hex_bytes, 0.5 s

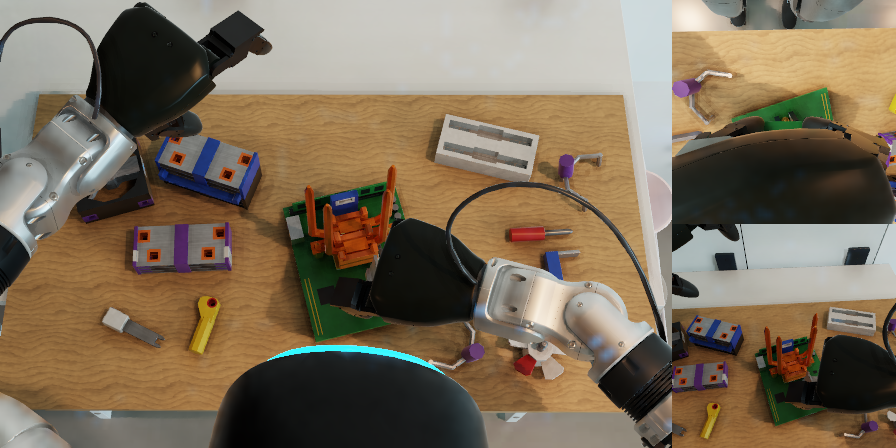R 43 762 233, -19 98 -2, -98 -19 3, 29, tips -30 66 135, -30 101 127, -56 40 57. L -96 634 390, 43 82 38, 65 -57 51, 78, tips 11 38 133, 9 130 136, 43 42 57. Camera 859, -1 92 38, 100 1 0

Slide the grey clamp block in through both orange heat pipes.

8068368D68C14855A5FFF8008008008008008008008008008008008008008008001FB800800800800800800800800800
